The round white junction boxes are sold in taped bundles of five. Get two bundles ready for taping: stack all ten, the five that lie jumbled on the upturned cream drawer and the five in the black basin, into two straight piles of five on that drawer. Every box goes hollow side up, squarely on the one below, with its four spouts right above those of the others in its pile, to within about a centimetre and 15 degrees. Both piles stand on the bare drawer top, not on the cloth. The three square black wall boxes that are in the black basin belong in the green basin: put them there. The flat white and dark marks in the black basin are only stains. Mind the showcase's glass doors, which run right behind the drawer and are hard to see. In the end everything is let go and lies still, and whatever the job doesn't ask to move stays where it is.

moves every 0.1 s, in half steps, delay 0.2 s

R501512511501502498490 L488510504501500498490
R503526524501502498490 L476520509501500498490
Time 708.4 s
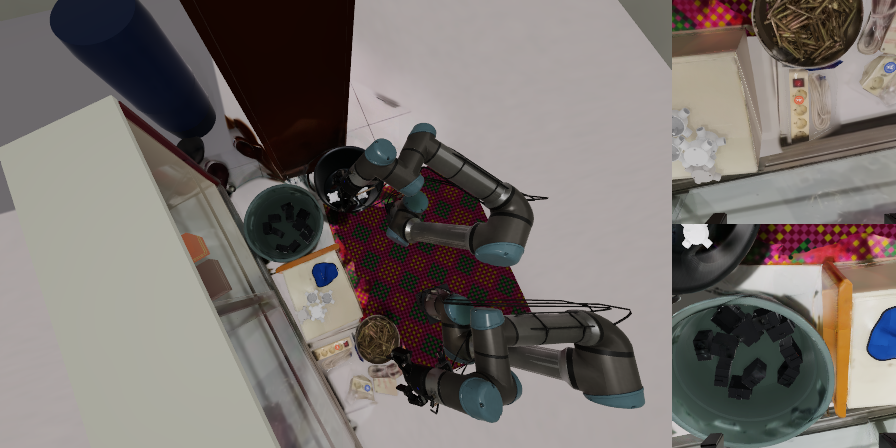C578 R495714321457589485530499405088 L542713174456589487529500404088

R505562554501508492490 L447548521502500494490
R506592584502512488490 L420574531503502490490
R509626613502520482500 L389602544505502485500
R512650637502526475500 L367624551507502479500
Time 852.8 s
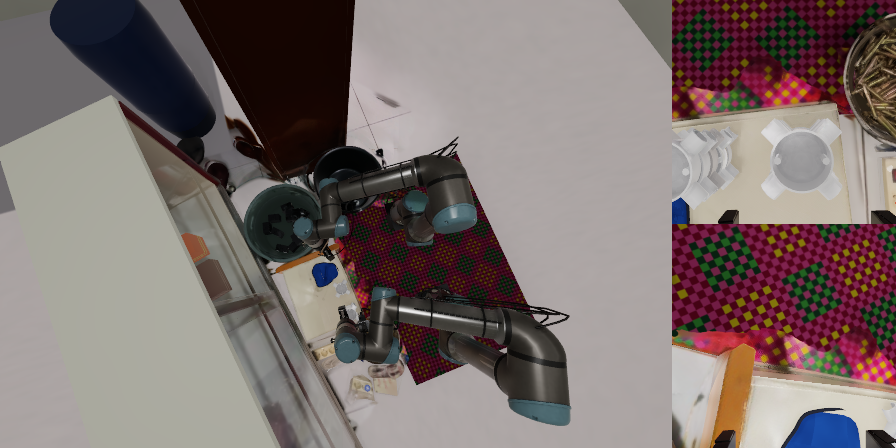C578 R487778279525595483552472419076 L507764204503600508527507404076

L498494499
hold
hold
hold
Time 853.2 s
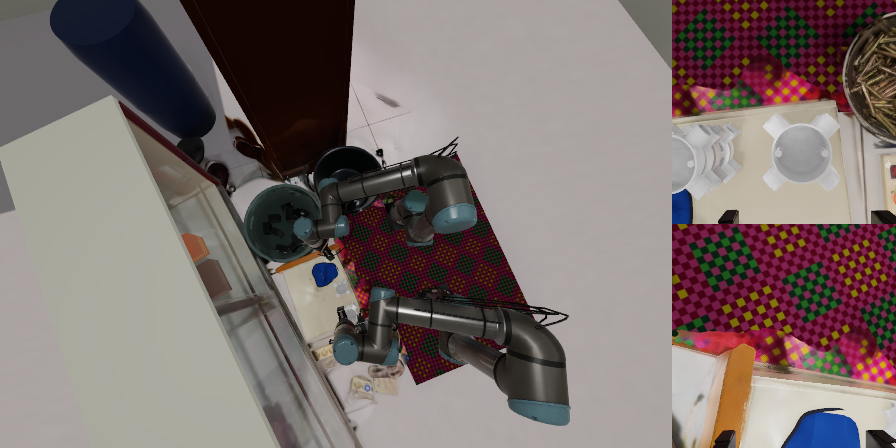C578 R487778279525595483552472419076 L506762204503600508527507404076

hold
hold
hold
hold
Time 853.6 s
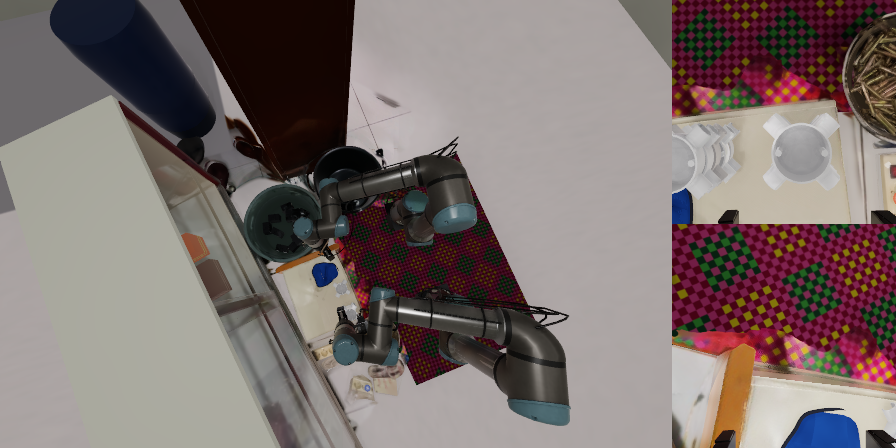C578 R487778279525595483552472419076 L506762204503600508527507404076

hold
hold
hold
hold
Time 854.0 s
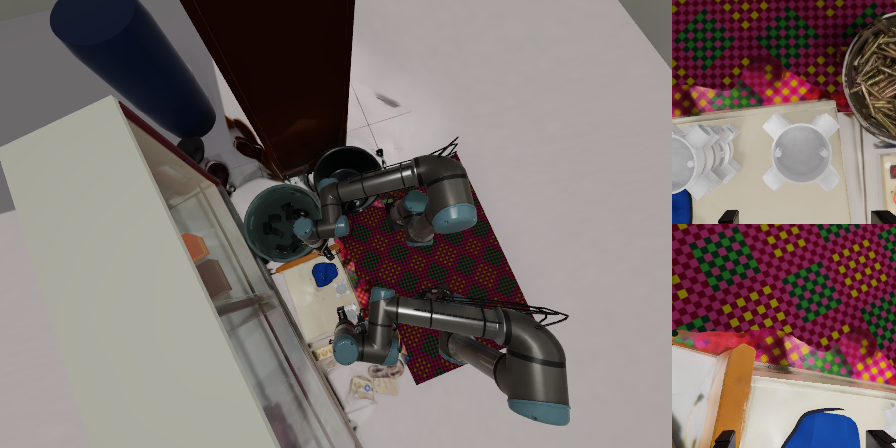C578 R487778279525595483552472419076 L506762204503600508527507404076

hold
hold
hold
hold
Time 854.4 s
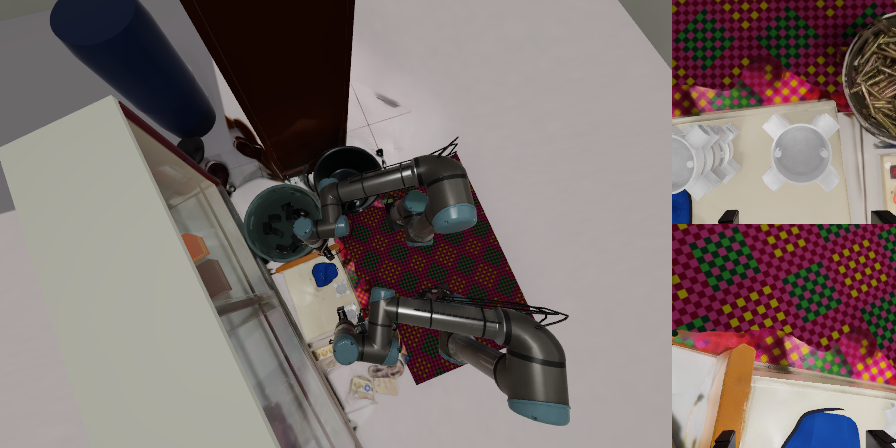C578 R487778279525595483552472419076 L506762204503600508527507404076

done
